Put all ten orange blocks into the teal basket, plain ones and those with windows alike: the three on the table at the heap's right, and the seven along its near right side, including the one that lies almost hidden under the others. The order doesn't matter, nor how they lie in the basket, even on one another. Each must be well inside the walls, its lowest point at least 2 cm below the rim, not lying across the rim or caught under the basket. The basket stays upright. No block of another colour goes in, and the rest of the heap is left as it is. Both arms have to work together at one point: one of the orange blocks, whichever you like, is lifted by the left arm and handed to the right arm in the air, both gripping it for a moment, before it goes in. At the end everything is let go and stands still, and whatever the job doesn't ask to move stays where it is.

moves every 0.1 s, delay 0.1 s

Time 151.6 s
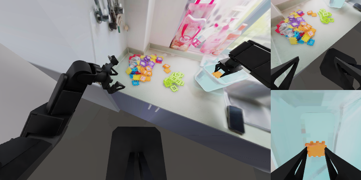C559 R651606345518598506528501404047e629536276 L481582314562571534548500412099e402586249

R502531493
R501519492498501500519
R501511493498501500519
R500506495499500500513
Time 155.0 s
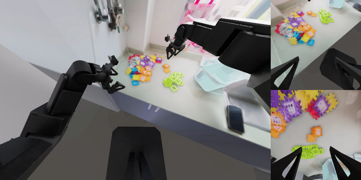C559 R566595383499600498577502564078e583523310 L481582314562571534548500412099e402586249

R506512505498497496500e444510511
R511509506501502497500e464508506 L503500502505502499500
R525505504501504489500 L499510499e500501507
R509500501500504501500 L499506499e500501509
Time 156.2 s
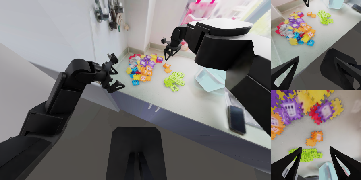C559 R568599383502600496576501566078e566526314 L481582315564570533545500411099e400587252

R502498502 Le503500509
R503498501 Le503500509
R503499501 Le503500509
Le503500509
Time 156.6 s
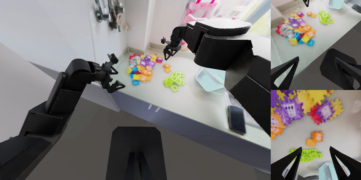C559 R568599384502600496576500565078e568526314 L481582315564570533545500411099e400587252

Le503500509
R500501495 B506499500
R499501490 B510498500
R496499484499495501500 B515497499
R494496485500495501500 B518496499
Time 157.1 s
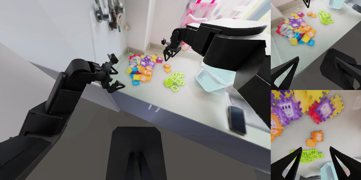C559 R569600382503600496578500562078e575525313 L481582315564570533545500411099e400587253

R490496487500496501500 B519497499
R491497486500496500500 B520497500
R495497487 B520497500
R497496487 B520497500
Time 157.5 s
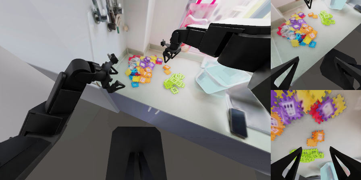C560 R568602378503600496577501564078e588524311 L483583317564570533545500411099e402588254

R498496487 B520496500
R498496486 B519496500
R499497491 B514497500
R500497496 B510499500
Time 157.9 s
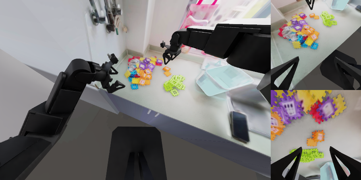C559 R566599374503600495576501565078e591521310 L482581317564570533546500411099e401586254

R501496500 B505500500
R501496500
R501496500
R501505501
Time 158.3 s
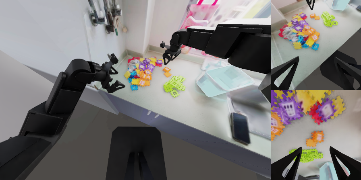C559 R566599372503600495575501566078e593521308 L482581314563570534547500412099e403586251

R502514501500499501500
R503520499
R504522499
R500525496
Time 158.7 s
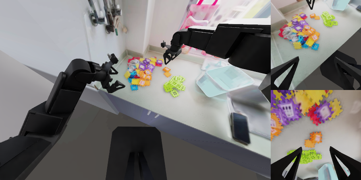C559 R568601374502600498575500566078e593522308 L482581314563570534547500412099e403586251

R497524496
R497517498
R498511498
R498508498
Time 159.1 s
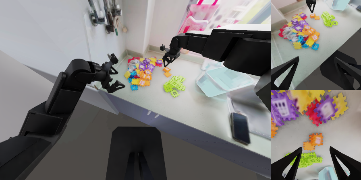C559 R567605373502600497575500567078e591524309 L482581314563570534547500412099e403586251

R497508498
R497508498
R498508498
R498507498
R499505499
R499502500
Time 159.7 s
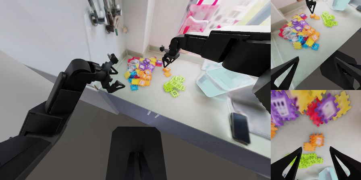C559 R567607373502600496575501566078e591525309 L482581314563570534547500412099e403586251

hold
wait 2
R501510501
R502518502500499499500
R503524501
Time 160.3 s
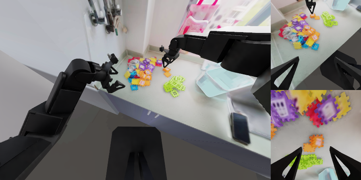C559 R567608374502600497574500567078e590526309 L482581314563570534547500412099e403586251

R504525500
R505520500
R505517500
R503513500
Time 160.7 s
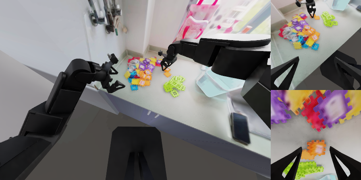C559 R567617374503600496574500567078e585531310 L482581314563570534547500412099e403586251

R502510500
R500506500
R501503500
R501502500500500500495
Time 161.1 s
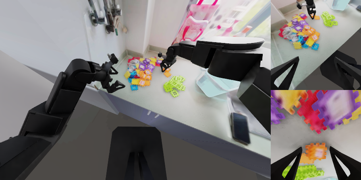C559 R567619374503600496574500567078e583533311 L482581314563570534547500412099e403586251

R500502500500500500495
R501502500500501500490
R500502499500500500490
R500502499500500500490
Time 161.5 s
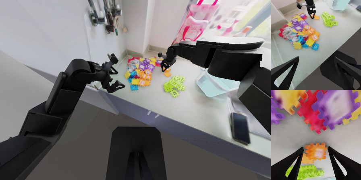C559 R567619374503600496574500567067e583533311 L482581314563570534547500412099e403586251

R500502499500500500490
R500502499500500500490
R500502499500500500490
R500502499500500500493
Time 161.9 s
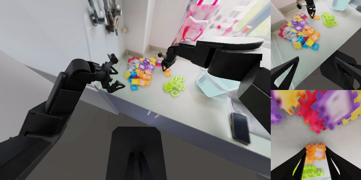C559 R567619374503600497574500567049e583533311 L482581314563570534547500412099e403586251

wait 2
R500502499
R500502499
R500502499
R499502499
R499502499500500500495
R499502499500500500505
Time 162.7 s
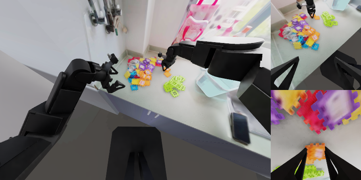C559 R567619374503600497574500567048e583533311 L482581314563570534547500412099e403586251

R499502499
R500502499
R500502499
R500502499
R500502499
R500502499
R500502499
R500502499
R500502499
R500502499
R500502499
R500502499
R500502499
R500502499
R500502499
R500502499
R501498500
R503494501
R504486503
R505478505
R507465505501502501500
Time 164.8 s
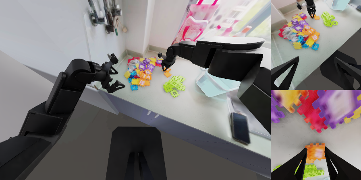C559 R568619372505600494574501568047e586531310 L482581314563570534547500412099e403586251

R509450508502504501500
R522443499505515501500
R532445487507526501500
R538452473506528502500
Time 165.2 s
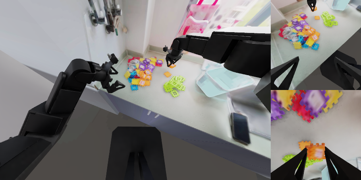C559 R575605372506600496585496552047e595524307 L482581314563570534547500412099e403586251

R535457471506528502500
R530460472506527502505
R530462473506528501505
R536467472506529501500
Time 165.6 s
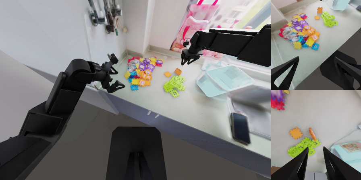C559 R593593360508600500599492507040e617517294 L482581314563570534547500412099e403586251

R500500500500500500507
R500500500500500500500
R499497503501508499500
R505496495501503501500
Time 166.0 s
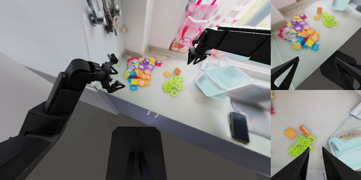C559 R598589356510600500599491491035e621515290 L482581314563570534547500412099e402586250

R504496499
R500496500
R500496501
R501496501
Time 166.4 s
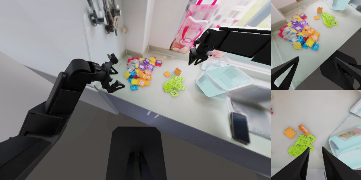C559 R599589355510600500599491490035e622515289 L482581314563570534547500412099e402586250

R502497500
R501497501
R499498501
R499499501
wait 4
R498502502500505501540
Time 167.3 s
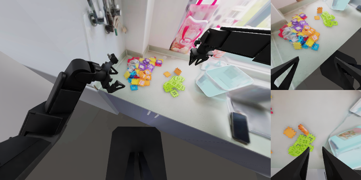C559 R599589355509600500599491490035e623515288 L482581314563570534547500412099e402586250

R495503504500510501540
R490507508501518501530
R484511512501524502511
R479516513500527503500
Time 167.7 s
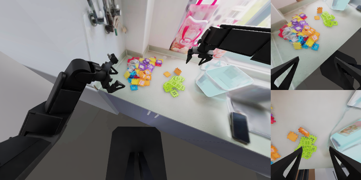C559 R597589357507600501593494464078e620516291 L482581314563570534547500412099e402586250

R481517513499530503500
R483516513500530503500
R484516514501530503500
R486515510500525504500
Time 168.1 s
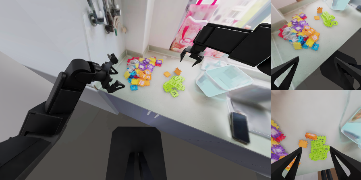C559 R591593362503600501569499428078e612523297 L482581314563570534547500412099e402586250

R488515508499519503500
R494517504499510501500
R496520502499504501500
R498522498
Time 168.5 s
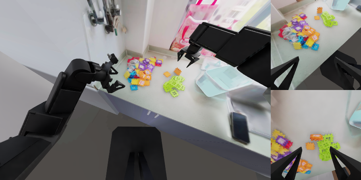C559 R589597364501600501557501418078e608529299 L482581314563570534547500412099e402586250

R498522499
R496515500
R496510500
R497506500
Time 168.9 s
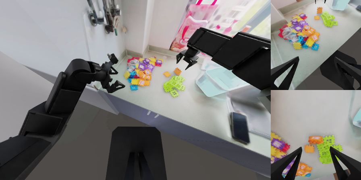C559 R589601363500600501556500417078e608532299 L482581314563570534547500412099e402586250

R497506500
R497506500
R497506500
R497506499
R499505499
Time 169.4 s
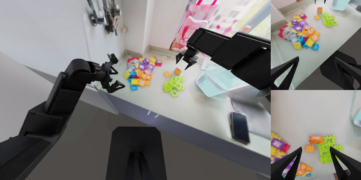C559 R588601363500600500556500417078e607532300 L482581314563570534547500412099e402586250

R500503500
hold
hold
hold
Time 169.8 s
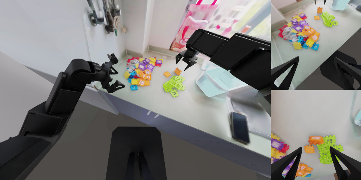C559 R588602363500600500556500417078e607533300 L482581314563570534547500412099e402586250

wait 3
R502508500500498500500
R503515500
R504522497499499499500
R503524497
R501519499
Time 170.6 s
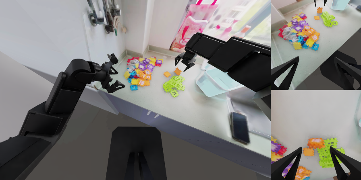C559 R589608363500600500558499419078e606536300 L482581314563570534547500412099e402586250

R501515500
R502511500
R502510499
R501507500
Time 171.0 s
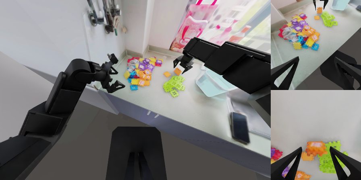C559 R589612363500600500558499418078e605538300 L482581314563570534547500412099e402586250

R499504500
R499502501500499500495
R500502500500499500495
R501502500500500499490
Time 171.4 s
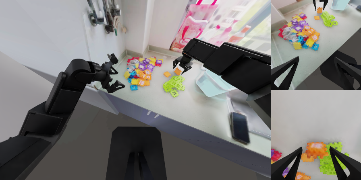C559 R588613364500600500558500419073e604539300 L482581314563570534547500412099e402586250

R501502499500500499490
R501502499500500500490
R501502499500500500490
R501501499500500500490
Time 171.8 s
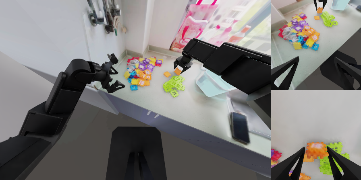C559 R588613363500600500558500419057e604539300 L482581314563570534547500412099e402586250

R501501500500500500490
R501501500500500500492
hold
hold
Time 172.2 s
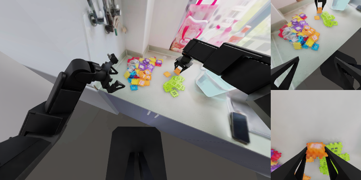C559 R588613363500600500558500419048e604539300 L482581314563570534547500412099e402586250

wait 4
R500501500500500500495
R500501500500500500505
hold
hold
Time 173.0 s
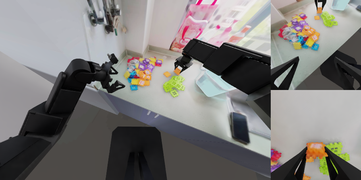C559 R588613363500600500558500419047e604539300 L482581314563570534547500412099e402586250

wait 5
R502497501
R503493501
R505486503
R507481504
R509467506
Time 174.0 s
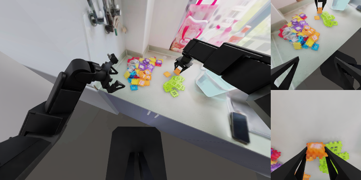C559 R589612363499600497558499419047e605537300 L482581314563570534547500412099e402586250

R507457507502499499500
R513445504506489497500
R519437499509481496500
R531438491511475496500
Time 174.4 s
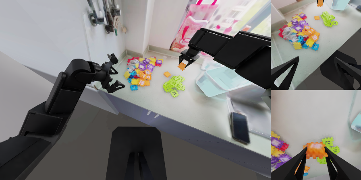C559 R592597364500600501564500423047e610528297 L482581314563570534547500412099e402586250

R537444487512471495500
R548463478511470495500
R555477473511471496500
R562490470510474496500
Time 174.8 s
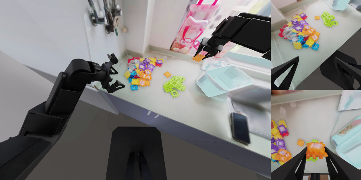C559 R611578358500598520593507463047e630515278 L482581314563570534547500412099e402586250

R565495471510475496500
R564499470509476496500
R567503470508478496500e520503451
R569507471506482496500e514505461
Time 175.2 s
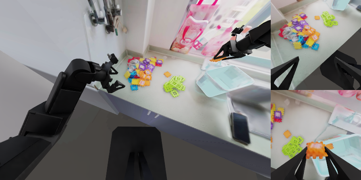C559 R630574350494594533600505502047e642512258 L482581314563570534547500412099e403586250

R567504476507485497500
R552498485506491498500
R540499489504497499500
R521501494
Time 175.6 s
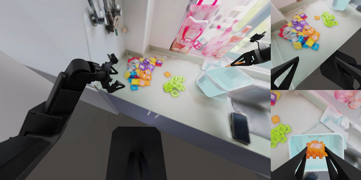C559 R651576341489591540596500528047e645513248 L482581314563570534547500412099e403586250

R512501497
R505499498
R505500498
R504500498
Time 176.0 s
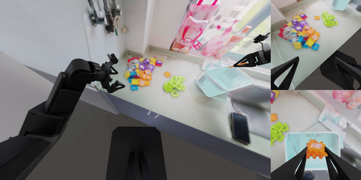C559 R652576341489591540596500527047e646513248 L482581314563570534547500412099e403586250

R504500498
R504500499
R503500499
hold
hold
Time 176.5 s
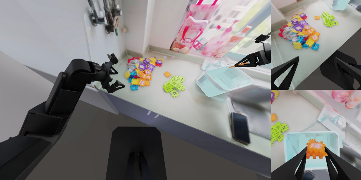C559 R653576340489591540596499526047e646513248 L482581314563570534547500412099e403586250

hold
R503510500
R506519500
R511539498
R510552500
